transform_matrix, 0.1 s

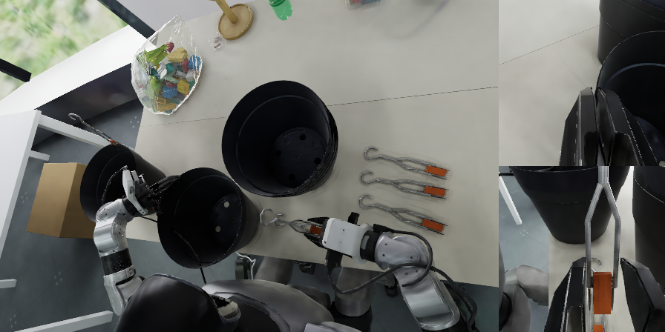R 165 -59 149, 15 95 -28, 99 -16 -3, 23. L 244 282 172, 64 -66 -39, -65 -74 18, 3. Camera 155 -204 718, 20 46 -87, 13 -89 -44
right matrix: 0.077 0.986 0.146 0.165 0.267 -0.162 0.950 -0.059 0.961 -0.034 -0.276 0.149; gripper: 0.023
left matrix: 0.407 -0.647 0.645 0.244 -0.134 -0.740 -0.659 0.282 0.904 0.182 -0.388 0.172; gripper: 0.003

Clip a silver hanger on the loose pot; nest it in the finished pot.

right matrix: 0.052 0.992 0.115 0.157 0.064 -0.118 0.991 -0.020 0.997 -0.044 -0.070 0.173; gripper: 0.000
left matrix: 0.406 -0.647 0.645 0.244 -0.133 -0.740 -0.659 0.282 0.904 0.182 -0.387 0.173; gripper: 0.000
